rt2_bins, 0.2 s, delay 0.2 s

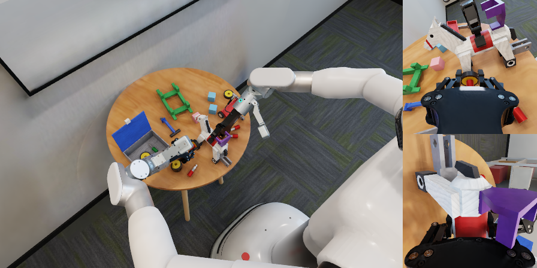R 466 13 73, -2 82 -57, -2 57 82, 40. L 496 100 85, 7 -87 -49, -94 12 -33, 26. Camera 134 358 932, 38 -33 -86, -64 -77 0

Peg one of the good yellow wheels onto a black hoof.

0 128 128 128 128 128 128 255 129 128 129 128 127 128 147
